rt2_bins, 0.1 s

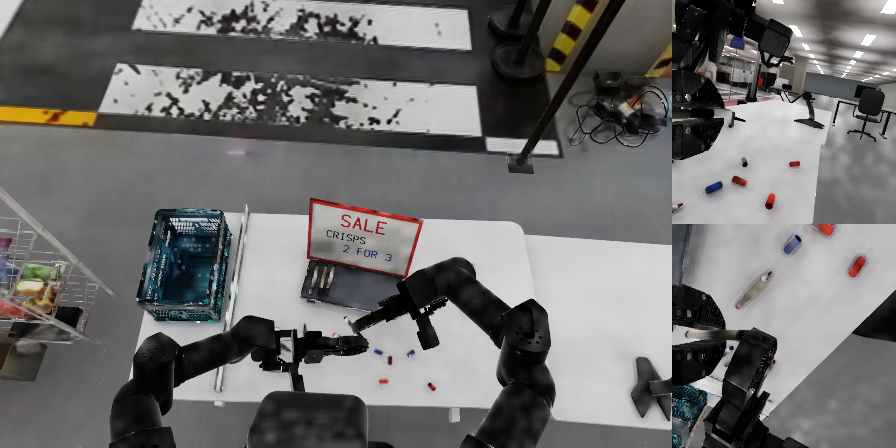R 402 -102 128, -19 69 -70, -40 60 69, 9. L 352 -112 126, 10 -98 -16, -23 13 -97, 10. Camera 35 -28 1380, 48 0 -88, 2 -100 2

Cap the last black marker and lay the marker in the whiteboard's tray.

0 128 129 128 128 128 128 255 130 130 128 128 128 128 255
